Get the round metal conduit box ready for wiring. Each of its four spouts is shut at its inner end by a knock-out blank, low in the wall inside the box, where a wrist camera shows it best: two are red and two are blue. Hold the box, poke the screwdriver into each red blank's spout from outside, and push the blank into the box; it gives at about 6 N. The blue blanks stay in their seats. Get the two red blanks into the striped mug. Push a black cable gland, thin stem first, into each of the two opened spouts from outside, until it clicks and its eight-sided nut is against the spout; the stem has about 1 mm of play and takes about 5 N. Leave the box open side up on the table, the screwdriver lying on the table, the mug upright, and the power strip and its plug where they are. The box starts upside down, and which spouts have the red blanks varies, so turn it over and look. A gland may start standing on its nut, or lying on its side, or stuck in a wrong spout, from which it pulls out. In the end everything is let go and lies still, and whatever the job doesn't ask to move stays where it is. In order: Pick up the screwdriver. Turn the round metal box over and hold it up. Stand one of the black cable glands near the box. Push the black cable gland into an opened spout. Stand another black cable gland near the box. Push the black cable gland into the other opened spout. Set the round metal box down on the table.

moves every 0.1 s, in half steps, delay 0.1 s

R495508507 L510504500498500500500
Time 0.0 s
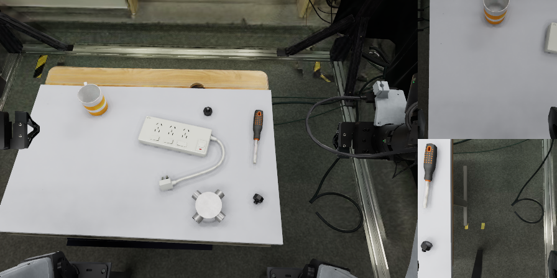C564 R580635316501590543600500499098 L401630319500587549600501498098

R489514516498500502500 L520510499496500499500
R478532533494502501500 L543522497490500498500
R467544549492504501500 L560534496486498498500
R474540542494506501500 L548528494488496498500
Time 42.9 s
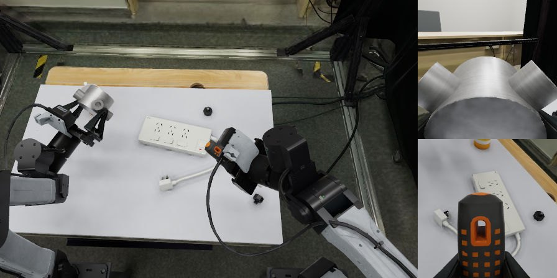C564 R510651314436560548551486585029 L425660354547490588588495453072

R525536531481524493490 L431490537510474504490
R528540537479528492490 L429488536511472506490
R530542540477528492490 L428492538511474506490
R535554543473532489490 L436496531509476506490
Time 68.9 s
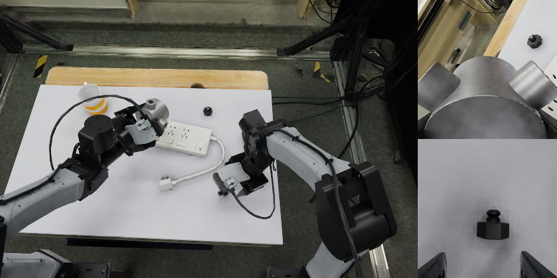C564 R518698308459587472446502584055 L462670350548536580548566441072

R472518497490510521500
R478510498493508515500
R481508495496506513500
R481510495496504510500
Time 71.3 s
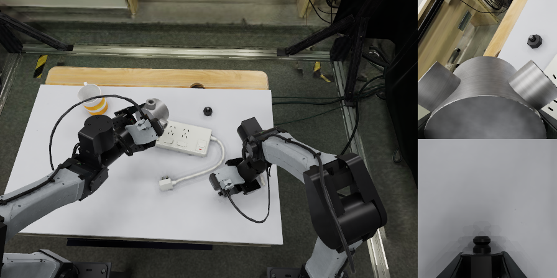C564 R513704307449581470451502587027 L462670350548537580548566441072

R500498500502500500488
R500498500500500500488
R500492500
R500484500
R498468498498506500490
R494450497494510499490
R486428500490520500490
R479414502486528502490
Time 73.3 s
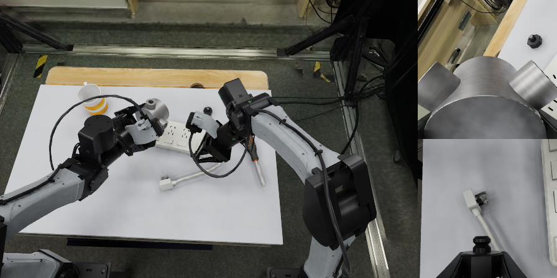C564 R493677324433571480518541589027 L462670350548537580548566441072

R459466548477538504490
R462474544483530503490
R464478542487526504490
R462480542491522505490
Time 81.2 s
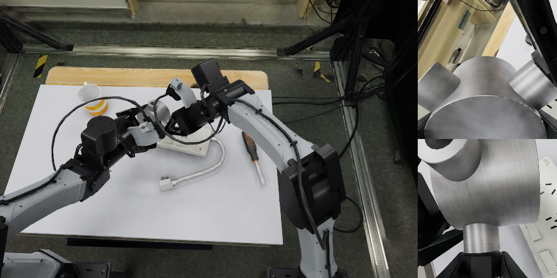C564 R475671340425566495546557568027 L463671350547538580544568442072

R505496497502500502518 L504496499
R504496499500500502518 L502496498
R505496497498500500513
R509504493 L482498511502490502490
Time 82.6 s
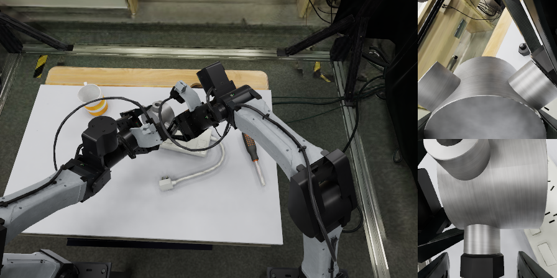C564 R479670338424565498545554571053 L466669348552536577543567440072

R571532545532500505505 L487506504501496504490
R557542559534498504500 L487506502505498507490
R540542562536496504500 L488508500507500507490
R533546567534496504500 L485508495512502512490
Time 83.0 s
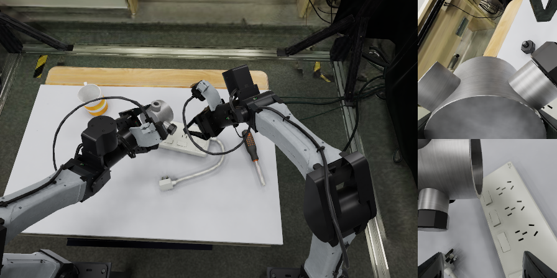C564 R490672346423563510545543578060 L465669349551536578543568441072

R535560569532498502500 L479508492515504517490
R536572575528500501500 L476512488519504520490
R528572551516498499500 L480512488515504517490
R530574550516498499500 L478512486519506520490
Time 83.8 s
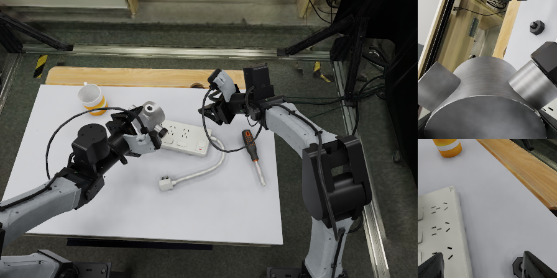C564 R498680366421553530545516588060 L459670348548531582531581451072

R523590532520496499500 L474502483532510528490
R515578519514496500500 L477498480536512529490
R508566510512496500500 L480496476539514533490
R508554501506496501500 L473498469542516538490
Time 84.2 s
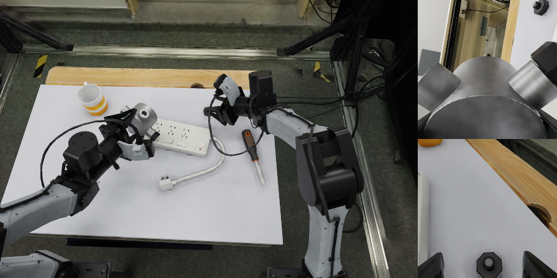C564 R502690373421548539545502589060 L454670346546525585516592465072

R507554493 L469500466544514540490
R510552490492498499500 L471496467545516542490
R508550487488498500500 L474494465547516543490
R509554485486498500500 L478492466546516540490
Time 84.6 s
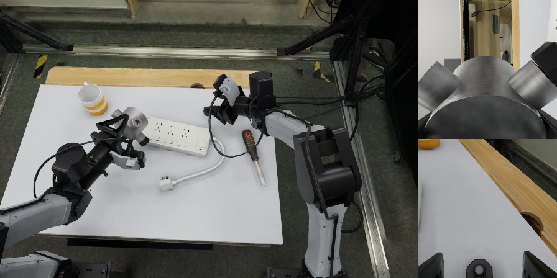C564 R502690375420544541544497590060 L448671343545519587500598479072

R509556483484498499500 L484492465542514538490
R509550485486498498500 L489496468535514532490
R506534489490500498500 L499502473524512525490
R501512492 L498508475519510522490
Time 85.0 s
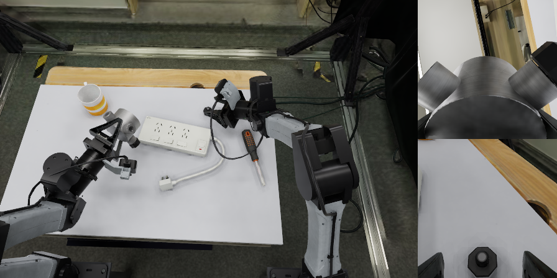C564 R503696374420546539544500590060 L444667340547508588481598502072

R501502496 L496516475515510519490
L493522472515508521490
L492524474511506518490
L496526477509506518490
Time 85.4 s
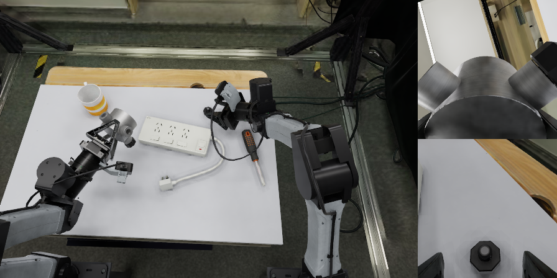C564 R504697373420547538544501590060 L442665338548502588473596512072

L498524477507506516490
L499528482502506513490
L501530482498506510490
R500496502 L503532484495504507490
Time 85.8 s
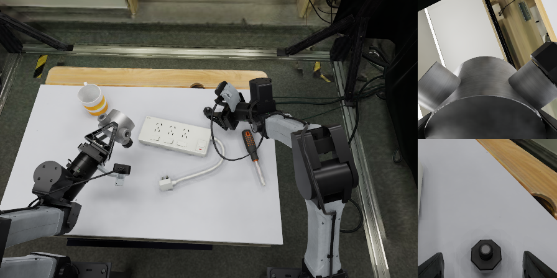C564 R504697373420547538544502590060 L441664337549499587468593519072

R500496502 L503532484493504505490
R500496502 L502534486493504505490
R500496502 L502534486493504505490
R500496502 L502530488493502503490
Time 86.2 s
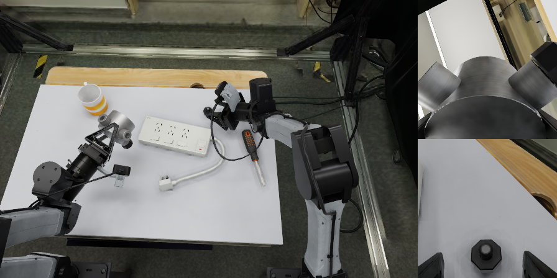C564 R504697373420547538544502590060 L441665337550500586467592519072

R500496502 L499518492
R500496502 L500504498
R500496502 L500498500
R500496502
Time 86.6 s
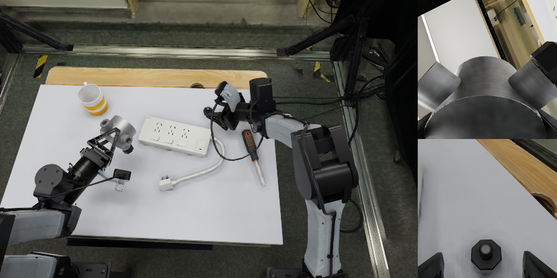C564 R504697373420547538544502590060 L442669335551503586466593517072

R500496502
R500496502
R500496502
R498500502
R495506503
R489516506500500500493
R486524510500500500493
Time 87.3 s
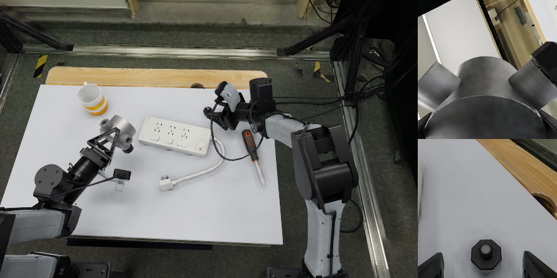C564 R504697373420547538544502590058 L442668335551502586466592518072

R488528512
R487532514
R486528512
R483524513
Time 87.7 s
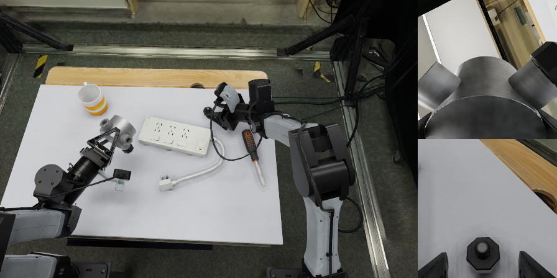C564 R503700374420548537544502590053 L442668335551502586466592518072

R482522511
R486520512
R486522510
R488522512
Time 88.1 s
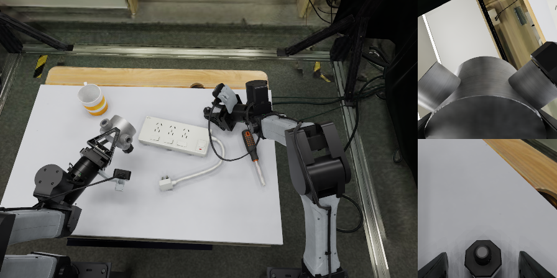C564 R502702374420547537543502590053 L442668335551502586466592518072

R488520510
R490516508
R493512507
R493510507
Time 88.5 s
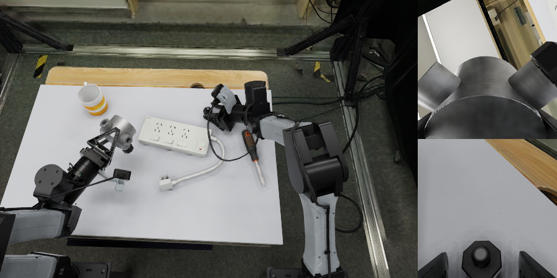C564 R501703375420547537543502590053 L442668335551502586466592518072

R493512507
R493512507
R493510505
R497508504
hold
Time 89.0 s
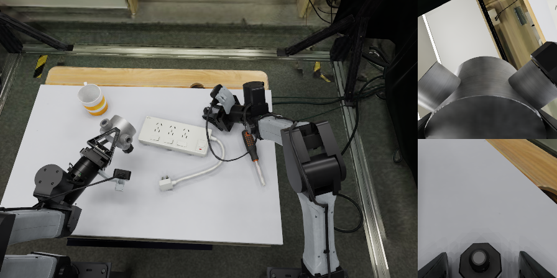C564 R500704375420547538544502590053 L442668335551502586466592518072

hold
hold
hold
hold
R500500500500500500461
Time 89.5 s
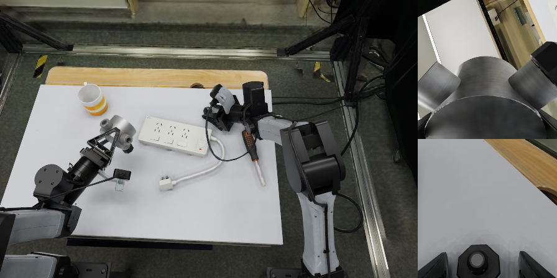C564 R500705376420547538544502590053 L442668335551502586466592518072

R500500500500500500461
R500500500500500500480
R500500500500500500488
R500500500500500500488
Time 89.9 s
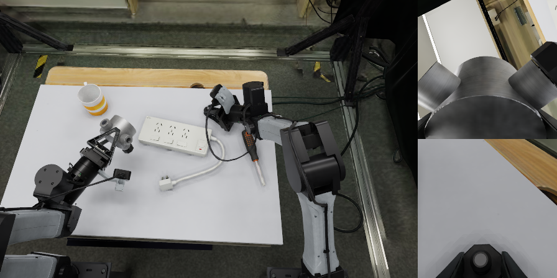C564 R500705376421547538544502590027 L442668335551502586466593518072

R500500500500500500488
R500492500
R502486500
R507468497497502493490
R511452496496502487490
R519430485492502476490
R525408474492502466490
R525396452489500458490
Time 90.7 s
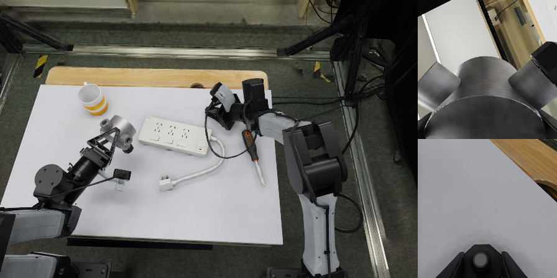C564 R502703376424554537546504589027 L442668335551502586466593518072

R524402431486498453490
R518440432486498461490
R519470416483496460490
R521488404479496460490
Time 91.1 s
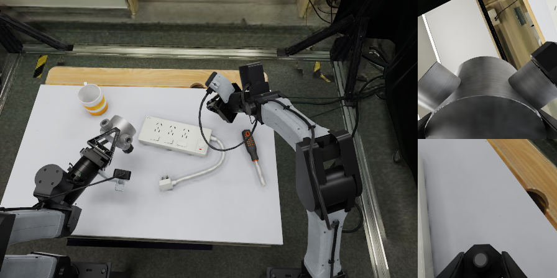C564 R503688370435568535546498589027 L442668335551502586466593517072

R518484406480496462490
R513472401484494463490
R512470397484494463490
R514476395484494463490
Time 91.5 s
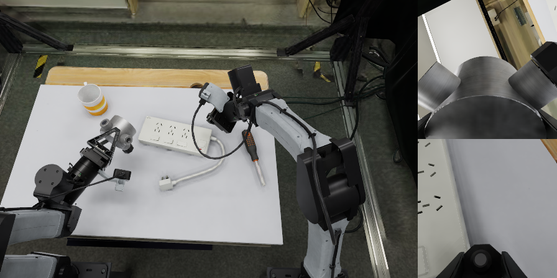C564 R503689360446580528544499590027 L442668335551502586466593517072

R517484389483494460490
R522490386483494458490
R525494391483496460490
R530498387481498458490
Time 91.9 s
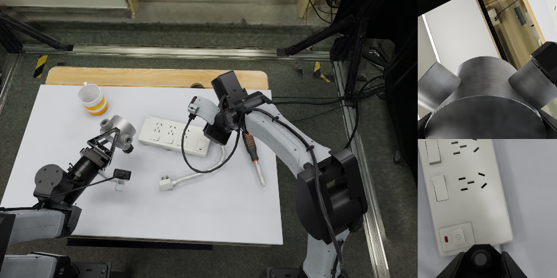C564 R501686345462590520539497592027 L442668335551502586466593517072

R534502384479498456490
R535502392481500460490
R537504391481500458490
R540504389479500456490
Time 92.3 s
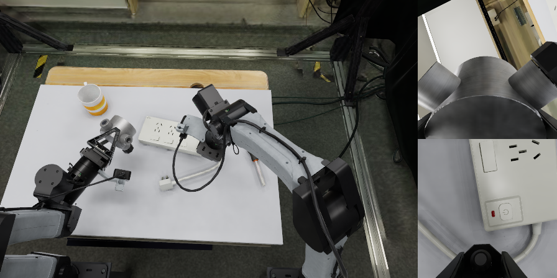C564 R500688333476596513536497593027 L442668335551502586466593517072

R541502404483500460490
R540506399481498458490
R542512400479498456490
R540512410481500458490
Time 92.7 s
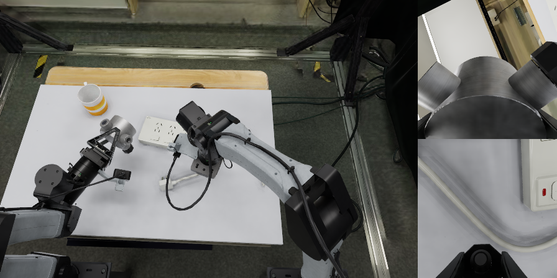C564 R501689320494600505533497594027 L442668335551502586466593517072

R539522405479498456490
R539532405478498452490
R539532413477498455490
R539530417479498458490
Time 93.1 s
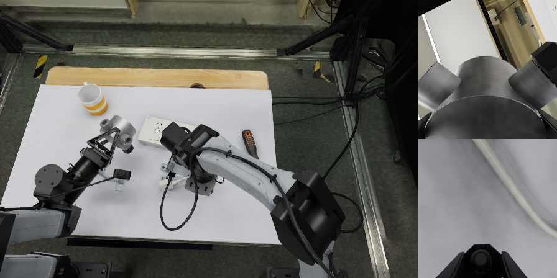C564 R500693307511599498529498596027 L442668335551502586466593517072

R539522430484500463490
R540518436486500465490
R540512446487500469490
R540512454489500472490
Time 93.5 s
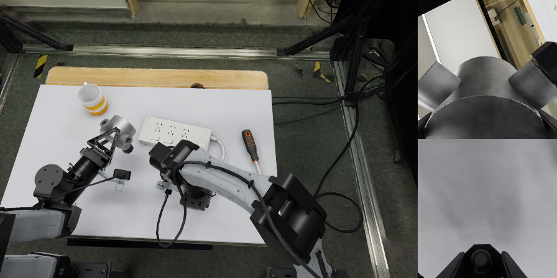C564 R500698299523597494528500596027 L442668335551502586466593517072

R543510461488500474490
R543510463490500474490
R543510461490500474490
R543506465490498476490
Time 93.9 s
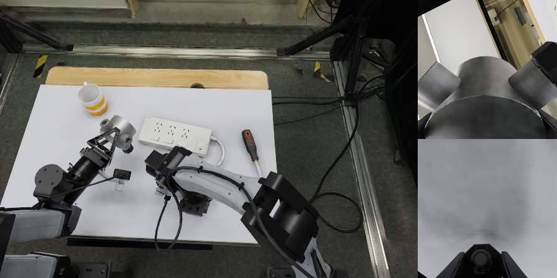C564 R500701296527596493528500596027 L442668335551502586466593517072

R544508467490498478490
R543510473489500480490
R543508475491500480490
R541508477491498482490
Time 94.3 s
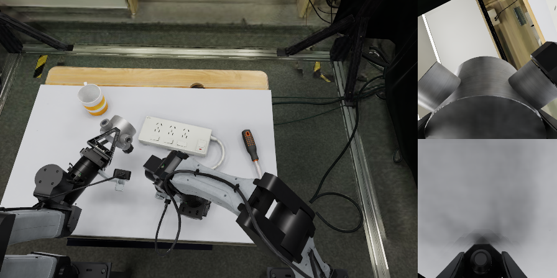C564 R501703295530595492528500596027 L442668335551502586466593517072

R538506478493498483490
R536502480493498484490
R534502480493498484490
R536502480493498484490
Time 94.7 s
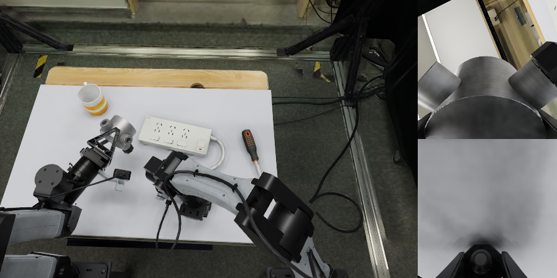C564 R501704294531595491528500596027 L442668335551502586466593517072

R536502480493498484490
R536502480493498484490
R534502481493498484490
R531502483492500486490
R520500487493500491490
R514500490495500495490
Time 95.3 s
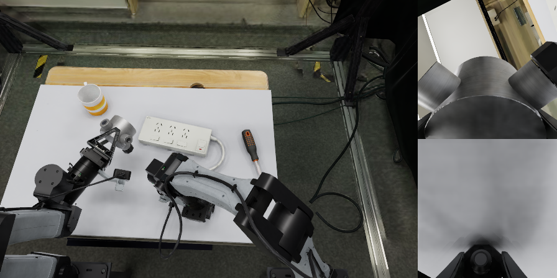C564 R504704293535593490527500596027 L442668335551502586466593517072

R509500493
R503500496
hold
hold
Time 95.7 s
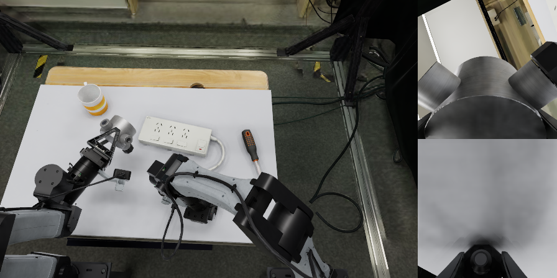C564 R506704292537592489527501596027 L442668335551502586466593517072

hold
R498500500500500500530
R498500500500500500530
R498498500500500500520
R498496502
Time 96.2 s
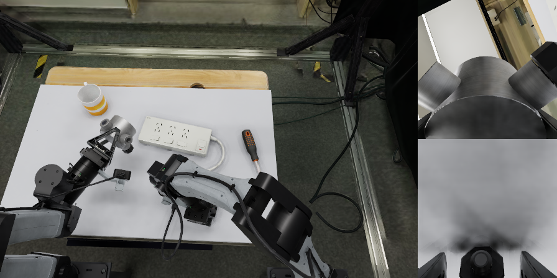C564 R506704292538592488527501596056 L442668335551502586466593517072

R498494502
R498494502
R498492502503500507500
R498490502503500509500
R496488501507500519500
R489484506511500532500
R484482507516498545500
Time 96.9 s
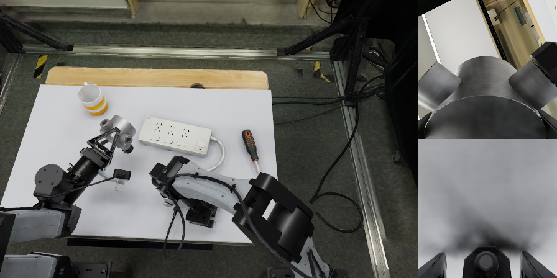C564 R508705290537592488527502596056 L442668335551502586466593517072

R477482514519498556500
R472486520522498563500
R466488522523498567500
R461488526525498569500
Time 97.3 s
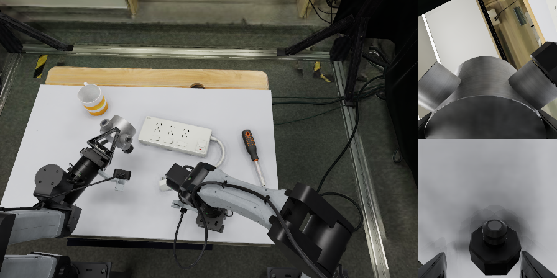C564 R511704289518598492528502596056 L442668335551502586466593517072

R455486527525496569500
R452484528526496572500
R450482530526496572500
R452478530528496572500
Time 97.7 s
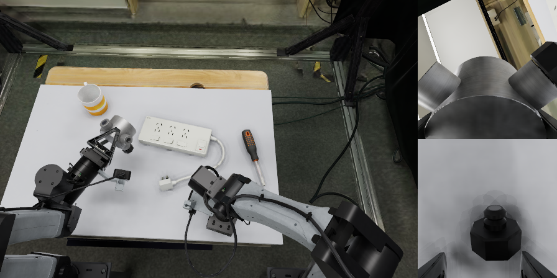C564 R511704288495600498529503596056 L442668335551502586466593517072

R450472532528496574500
R448470532528496570500
R448472532527496566500
R450474530525494555495
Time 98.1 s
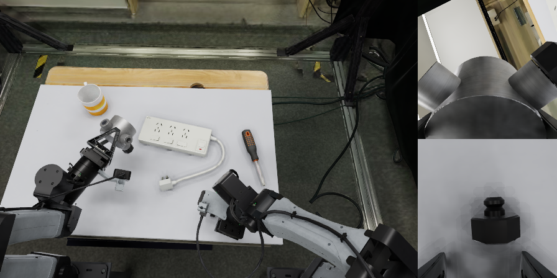C564 R512705288466594506529504595056 L442668335551502586466593517072

R455478527522494547495
R461482524517494533500
R468484519514496525500
R475484516511496518500
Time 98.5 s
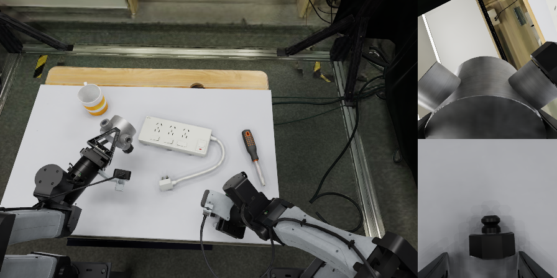C564 R509705289451586511528503596051 L442668335551502586466593517072

R477484516510498514500
R481484515510498512500
R481484515510498512500
R481484515510498512500
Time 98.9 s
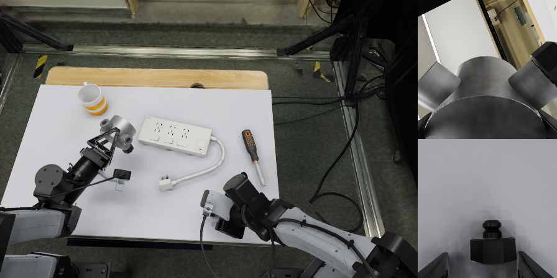C564 R508705289449585512528503596051 L442668335551502586466593517072

R483484515508498512500
R485486514507498509500
R490490508505498505500
R495494505
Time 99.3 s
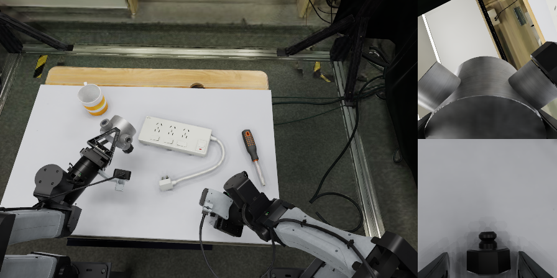C564 R506704291445583514527502596051 L442668335551502586466593517072

R498496502
hold
hold
R500498500500500500463
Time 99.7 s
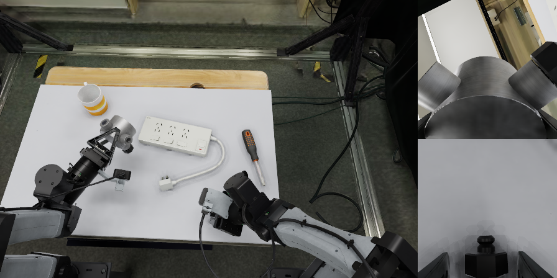C564 R506703291445582514526501596051 L442668335551502586466593517072

R500498500500500500463
R500498500500500500481
R500498500500500500488
R500498500500500500488
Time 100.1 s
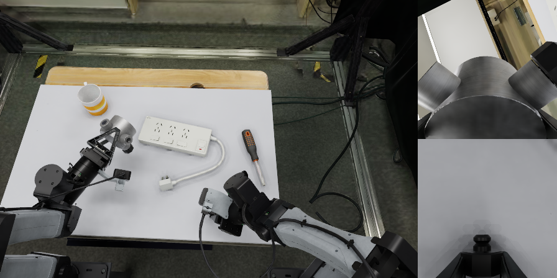C564 R506703291445582514526501596027 L442668335551502586466593517072

R500498500500500500488
R498492502 L513500496500504500490
R498486502 L524500490500508500490
R491470507496506499490 L550500478500518500490
R484456511492510501490 L573500468500526500490
R483458513492510501490 L562500470500522500490
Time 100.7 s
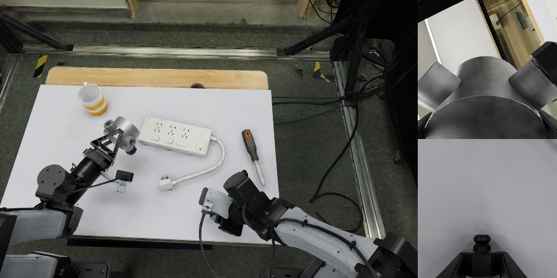C564 R505702292445583514527502596027 L446668334555502584467593519072

R481454513484518499490 L565500467500522500490
R478450512474522496490 L567500463500524500490
R478456510476522496490 L561500466500522500490
R469456513470526495490 L545500473500518500490
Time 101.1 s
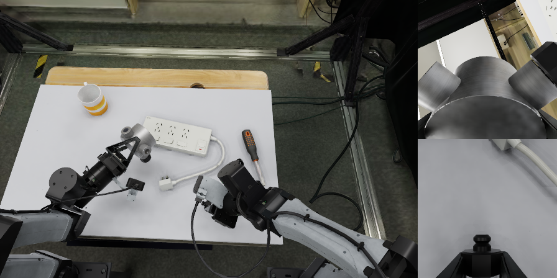C564 R501692296445582514533506594027 L457668328566502575470593523072

R470464507461532489490 L532500481500512500490
R477476504463528490490 L523500486500510500490
R472466509463532492490 L518500489500508500490
R472464507459534491490 L509500493
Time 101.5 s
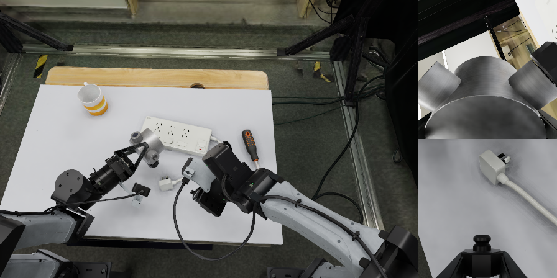C564 R494684300447584511544517588027 L461668326570502571472593525072

R477474504463528490490 L507500495
R471466505463530492490 L507500495
R471464501457534490490 L507500495
R476474500463528490490 L507500495
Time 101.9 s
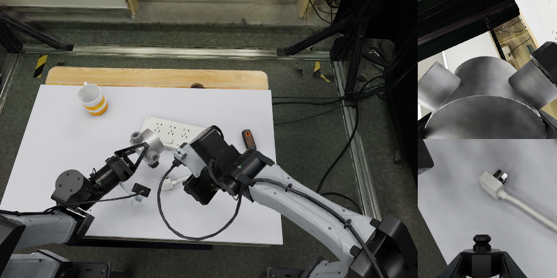C564 R489676303449586506556528578027 L461668326570502571472593525072

R471466501463532492490 L505500497
R476470498461532489490
R476476500465528490490
R478480500469526491490
